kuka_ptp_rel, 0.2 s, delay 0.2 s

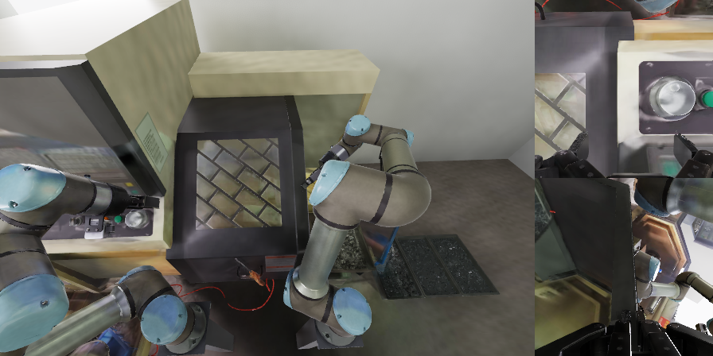R joints 64 -71 83 -36 -63 -105, 419 -194 637, -54 76 -35, -55 -1 83, 8. L joints 49 -148 113 -79 -72 -36, 258 340 762, 49 -2 -87, 2 100 -1, 87. Camera -108 -28 1266, 68 -2 -74, -4 -100 -1

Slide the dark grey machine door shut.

R: PTP_REL {A1 -0.36, A2 -0.30, A3 0.39, A4 -0.26, A5 0.33, A6 -0.16}
R: GRIP(47.3)
L: GRIP(87.5)
